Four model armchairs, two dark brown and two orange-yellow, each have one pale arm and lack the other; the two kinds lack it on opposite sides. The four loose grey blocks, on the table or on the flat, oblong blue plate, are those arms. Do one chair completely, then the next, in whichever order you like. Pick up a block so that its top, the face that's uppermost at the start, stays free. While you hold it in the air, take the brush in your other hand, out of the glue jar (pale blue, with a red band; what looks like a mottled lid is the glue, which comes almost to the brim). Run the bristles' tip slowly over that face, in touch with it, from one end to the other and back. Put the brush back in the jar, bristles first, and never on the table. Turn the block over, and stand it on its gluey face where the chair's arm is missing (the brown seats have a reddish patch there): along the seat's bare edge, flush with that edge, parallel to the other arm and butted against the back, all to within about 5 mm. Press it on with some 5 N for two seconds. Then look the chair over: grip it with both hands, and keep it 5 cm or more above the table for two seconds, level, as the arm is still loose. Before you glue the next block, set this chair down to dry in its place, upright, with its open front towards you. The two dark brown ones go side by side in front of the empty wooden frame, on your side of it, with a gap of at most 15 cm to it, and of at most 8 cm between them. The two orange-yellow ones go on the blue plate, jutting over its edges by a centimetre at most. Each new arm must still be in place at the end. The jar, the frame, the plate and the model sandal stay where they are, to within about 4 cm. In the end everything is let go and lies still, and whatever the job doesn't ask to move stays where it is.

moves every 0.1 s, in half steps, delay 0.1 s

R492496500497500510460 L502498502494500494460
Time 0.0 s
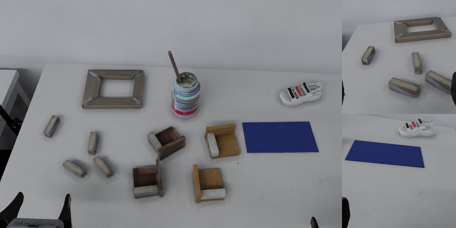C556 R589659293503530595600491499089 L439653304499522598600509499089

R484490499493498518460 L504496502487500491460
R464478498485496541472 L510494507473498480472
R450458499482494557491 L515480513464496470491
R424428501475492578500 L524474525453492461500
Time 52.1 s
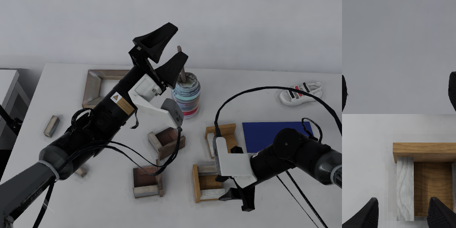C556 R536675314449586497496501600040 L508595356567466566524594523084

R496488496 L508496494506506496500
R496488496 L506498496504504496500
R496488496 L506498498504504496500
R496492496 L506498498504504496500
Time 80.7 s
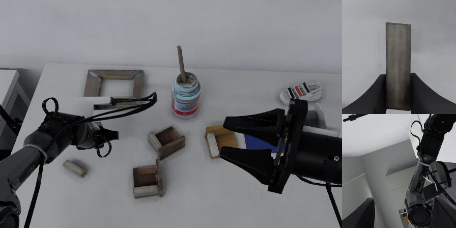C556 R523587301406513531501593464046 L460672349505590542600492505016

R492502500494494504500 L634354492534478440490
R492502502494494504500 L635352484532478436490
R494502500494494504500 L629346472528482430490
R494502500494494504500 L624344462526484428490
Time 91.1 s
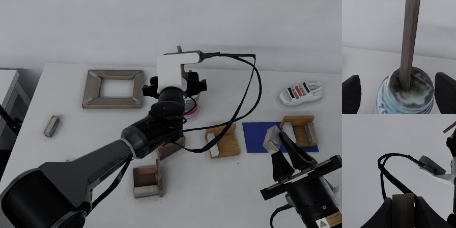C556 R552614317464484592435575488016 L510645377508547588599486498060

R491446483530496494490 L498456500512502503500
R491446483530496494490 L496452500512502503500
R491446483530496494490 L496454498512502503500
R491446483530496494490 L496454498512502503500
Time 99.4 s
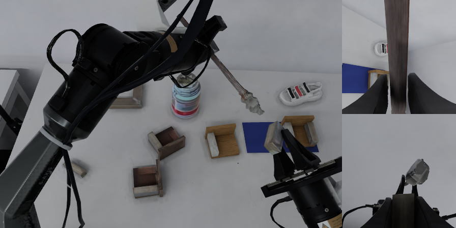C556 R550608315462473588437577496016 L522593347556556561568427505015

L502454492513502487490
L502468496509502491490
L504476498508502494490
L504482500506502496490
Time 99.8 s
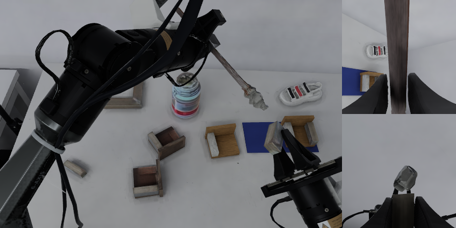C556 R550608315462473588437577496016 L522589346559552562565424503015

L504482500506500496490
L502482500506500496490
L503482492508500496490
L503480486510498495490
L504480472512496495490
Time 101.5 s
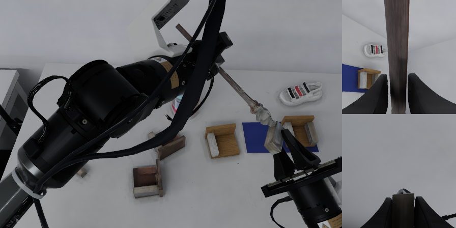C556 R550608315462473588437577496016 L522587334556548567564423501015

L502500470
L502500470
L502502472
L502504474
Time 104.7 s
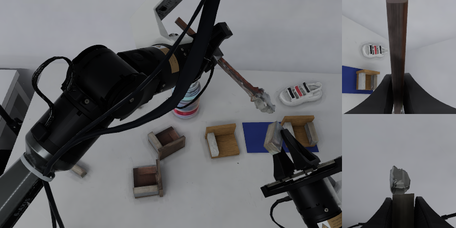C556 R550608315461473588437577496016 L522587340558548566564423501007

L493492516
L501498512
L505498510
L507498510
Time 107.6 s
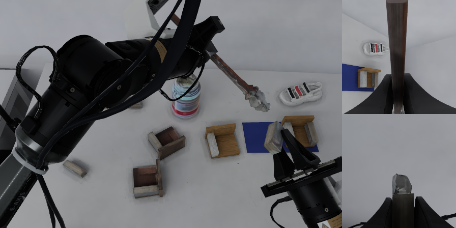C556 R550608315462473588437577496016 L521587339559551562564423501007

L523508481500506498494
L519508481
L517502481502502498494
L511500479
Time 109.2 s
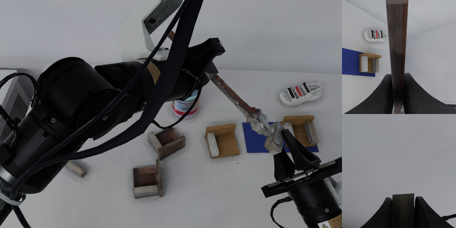C556 R551608315462473588437577496016 L520586328561551560564423500007

L504506474496502504494
L507508476496504504494
L507508478496504504494
L515508487498506502494
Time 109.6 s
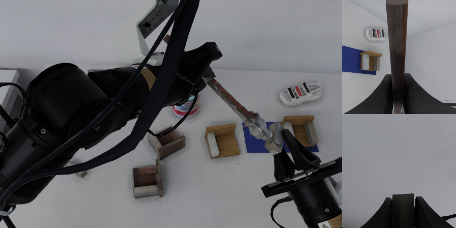C556 R551608315462473588437577496016 L518585326560552561565424501007

L520508497
L524510505498506500494
L525510510
L527512516
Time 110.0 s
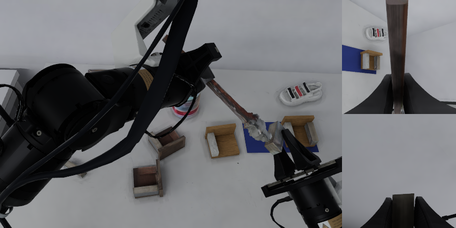C556 R550608315462473588437577496016 L518584325561552560565424500007

L529514520500504498494
L530516524
L532516528
L532518530
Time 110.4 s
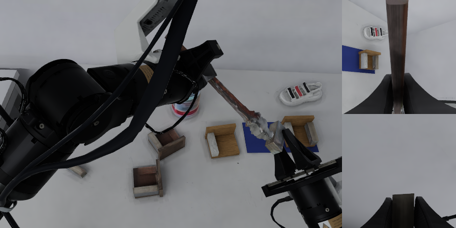C556 R551608315462473589436577497016 L519585327562551560564423500007

L530518532
L530518532
L530518530
L528518530
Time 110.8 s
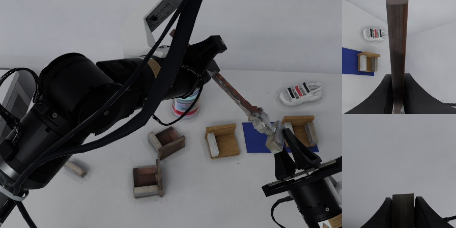C556 R551608315463473589436577496016 L521586330562552559564423500007

L528516530
L528516530
L528516530
L528514530
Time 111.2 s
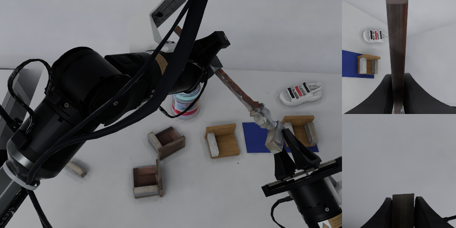C556 R551608315462473589437577496016 L522587334562552559564423500007

L528514528
L526512526
L523512523
L510504525
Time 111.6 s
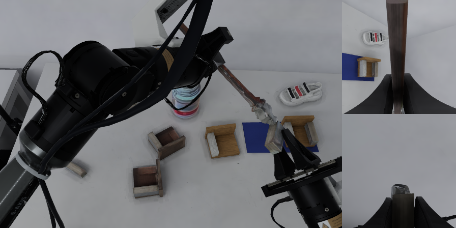C556 R551608315462473589437577496016 L524588337561552559565424500007

L494494528
L482486531502500500494
L472478532
R504502502 L481480521
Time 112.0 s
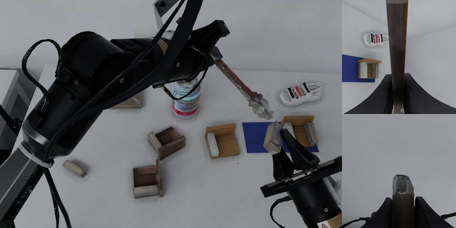C556 R550608315461473588437577496016 L522588340562553558565424501007

R504502502 L493488512
R504502502 L502496508
R504502502 L506498508
R504502502 L506498506
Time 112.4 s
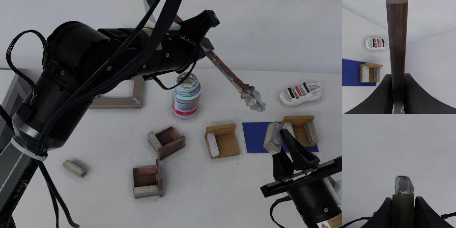C556 R550608315461473588437577496016 L519586341561553559565424501007

R504502502 L506498506
R504502502 L506498506
R504504502 L506498506
R504502502 L506498506
R504502502 L506498506
R504504502 L506498506
R504504502 L506498506
R504502502 L504496506
R504504502 L502494504
R504504502 L502492502
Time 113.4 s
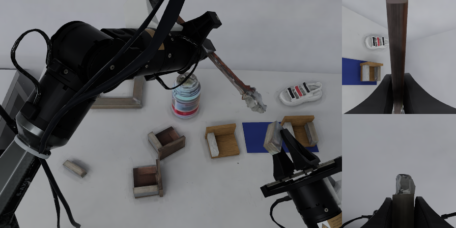C556 R550607315461473588437577496016 L520587342561553558565424500007

R504504502 L502492502
R504504502 L502494502
R504504502 L500494502
R502504502 L500494504
L500496504
L502494502
L502494502
L500494502
L500496502
L500494502
R502508498498500498490 L501500516506498504494
R502512494496500494490 L500502530512496507494
R486520497495498482490 L496518558521492523494
R470522502496498468490 L489530583528488534494
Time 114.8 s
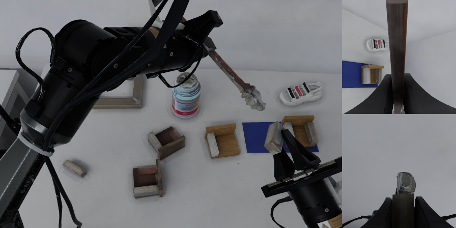C556 R550609315462475589438579496016 L520588345559553561568427498007

R447534519497496446490 L483544611537484550494
R432540534498494430490 L480550625544484561494
R423554549497490414490 L476552632548486571494
R425562555498488406490 L474550630551488579494
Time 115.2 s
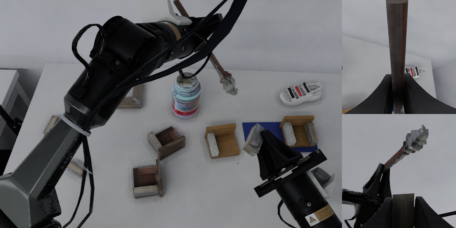C556 R541616319453492588467594491016 L518600365537556574587452493007

R435570558498486402490 L477540614547490577494
R447574557498484402490 L478528600545492573494
R465578556498480402490 L482510569536494556494
R477580556498478404490 L483494547529496540494
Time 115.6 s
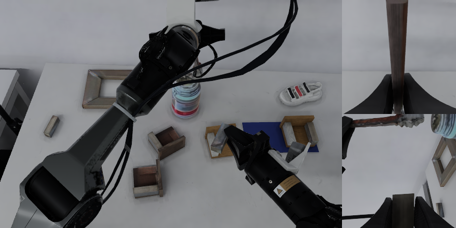C556 R532629328448519583515598486016 L516612381516553583599487489007

R495582554498476404490 L485474521521498523494
R509582554496474406490 L484458505517498513494
R527582550494472406490 L484452497514498507494
R541582548492470406490 L484452495514498505494
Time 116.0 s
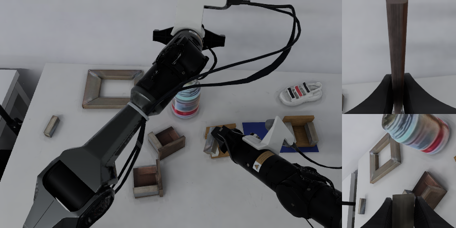C556 R530649338457553573570571489016 L516615386511550586599500488007

R559580544488468407490 L484456495512496505494
R571576542484466407490 L484456495512496503494
R576564533483468417490 L484458493512496503494
R578552527481472425490 L482458493510496503494
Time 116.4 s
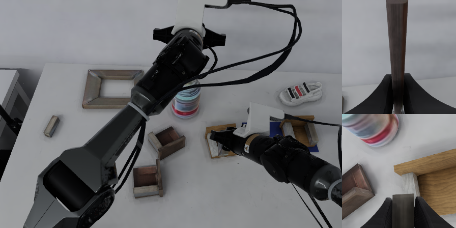C556 R540666346477577560596527502016 L516615386511549586599500487007

R565530516485478445490 L482458493510496505494
R553514509488486461490 L482460493510496505494
R534494500495492478490 L482460493510496503494
R522482495497498488490 L482460493510496503494
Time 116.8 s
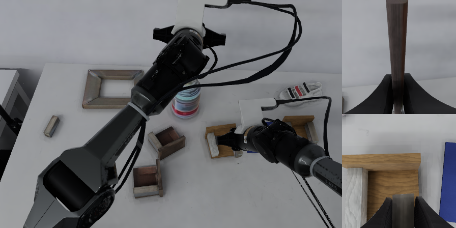C556 R547674349490585552599505511016 L517615386511549586599500487007

R515474491 L482460493510496503494
R513470491 L482460493510496505494
R513472489 L482460493510496505494
R513472489 L484464493508498503494
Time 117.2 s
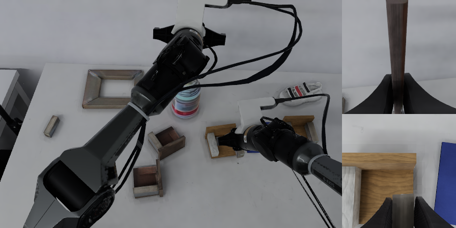C556 R548674349491585551599503513016 L516614386510548587599501488007

R511472489 L486464493508498502494
R511472489 L486466493508498502494
R513472489 L486466493508498502494
R513472489 L486466493508498502494
R511472489 L484466493508498502494
R513472489 L484466493508498502494
R511472489 L488468495506498502494
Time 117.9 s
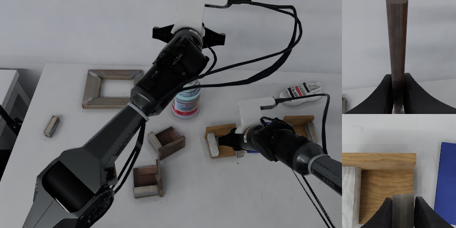C556 R548674349491585551599503513016 L516613386510547587599502488007

R511472489 L490476497506498502494
R511472489 L490478497504496502494
R513472489 L490480497
R511472489 L490480497
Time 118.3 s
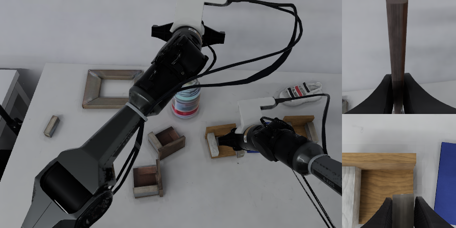C556 R548674349492586551599502512016 L516612386510547588599501488007

R509474491 L492484497
R508474494 L492486497
R508474494 L492488498
R508474494 L494492498
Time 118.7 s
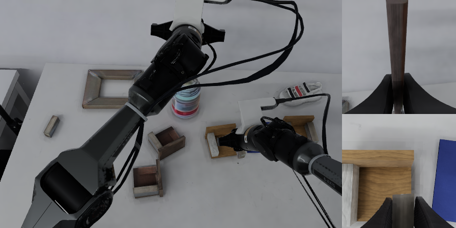C556 R548674349492586550599502512016 L515611386510546588599501488007

R508474494 L494492498
R508474494 L494492498
R508474494 L494492498
R506478496 L494492498
R504488498 L494492498
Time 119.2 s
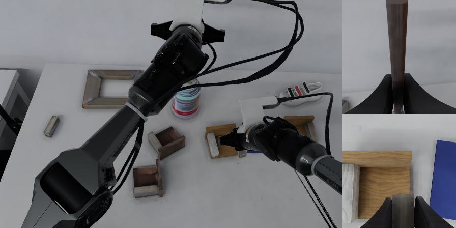C556 R549672348493586551599502512016 L515611386509546588599502488007

R502494500 L494492498
R502498500 L496494498
L498494498
L498494498
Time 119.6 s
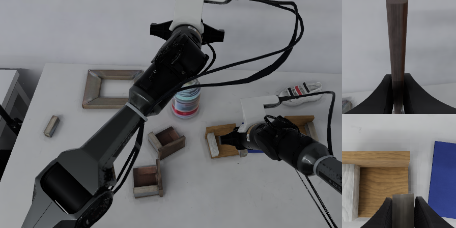C556 R549671348493586551599501512016 L515611386509546588599503489007

L498494498
R500500502 L498502500
R498504506502500502490 L498510500
R499510510 L500538500498500498494
R497516514 L502560502
R495524516 L502580502498502496494
R495530518 L500592502
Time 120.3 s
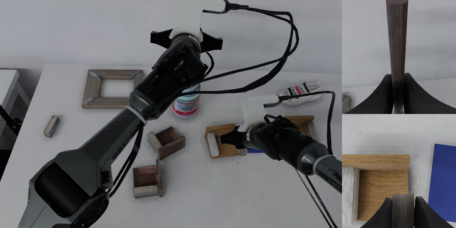C556 R549672349493585552599501512016 L515620385508548587599503489007

R493530518 L494592502498500494494
R493528518 L488588505496498492494
R495522514500500500490 L485582509493498486494
R495516510 L479578511489496483494
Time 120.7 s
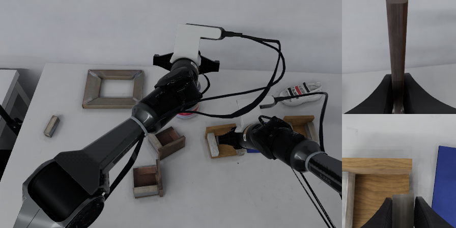C556 R548676351493585551599501513016 L515634385510549586599501488007

R497510508 L475576512487496481494
R496508506 L473578512485496479494
R496506504 L477566509487496483494
R498504504 L480552507489496489494
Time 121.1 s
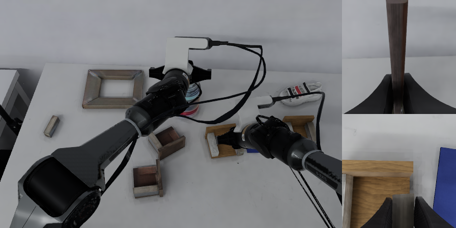C556 R548677352493586551599500513016 L513646387516552584599488488007

R498504504 L484536503492496495494
R498504502 L486526501494496496494
R496504502 L486522501494494498540
R496504502 L486520501494494500540
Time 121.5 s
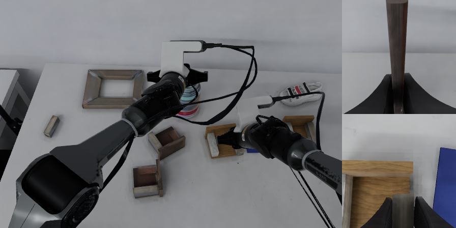C556 R548677352493586551599500513016 L513648387518553583598485488016

R498504502 L486520501494494500540
R496504502 L486520501494494500524
R496504502 L486520501494494500510
R496504502 L486520501494494500500
